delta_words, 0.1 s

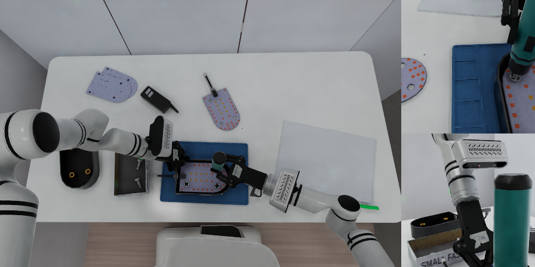R 26 731 125, -89 23 39, 40 0 92, 32. L -72 802 155, 58 82 -2, -3 0 -100, 3. Camera 852, -3 96 29, 100 3 0

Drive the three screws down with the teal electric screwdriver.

R right 1 up 6 tipnear 1 tipright 1 close 32 L right 0 close 3
